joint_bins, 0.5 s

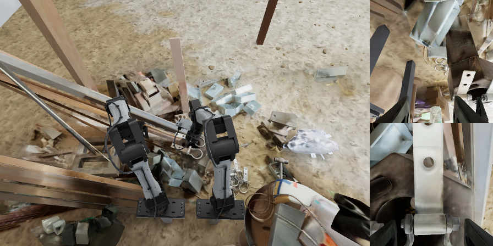R joints 15 114 73 -43 -10 -54, 355 -6 366, 6 19 -98, 93 -36 -2, 62. L joints 27 112 88 -83 15 -39, 283 228 452, -14 -36 -92, 93 -36 0, 40. Camera -170 -1 1298, 55 3 -83, 3 -100 -2

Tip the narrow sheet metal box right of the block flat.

107 109 123 105 119 162 181 128 128 128 128 128 128 105
